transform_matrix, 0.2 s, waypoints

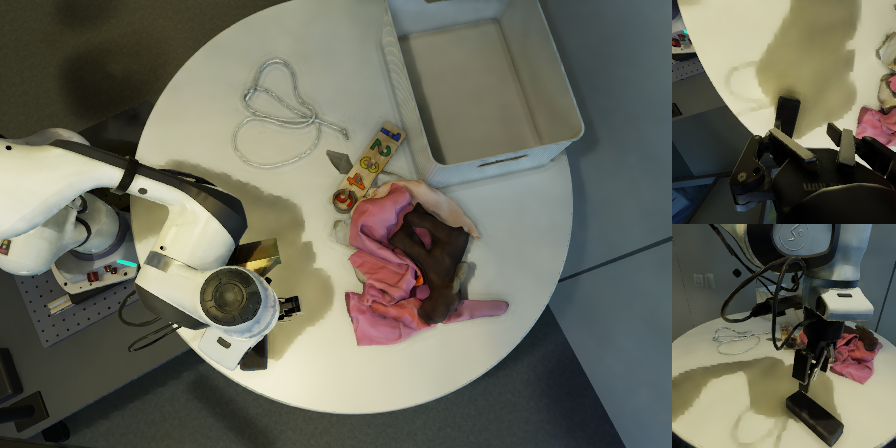R 239 -336 81, 0 2 -100, 97 -26 -1, 82. Camera 311 -468 1056, 12 22 -97, 89 -46 0
matrix: 0.261 0.965 -0.002 0.239 0.965 -0.261 0.022 -0.336 0.020 -0.008 -1.000 0.081; gripper: 0.082

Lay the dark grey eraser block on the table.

matrix: 0.354 0.935 0.004 0.216 0.935 -0.354 -0.001 -0.342 0.000 0.004 -1.000 0.081; gripper: 0.088
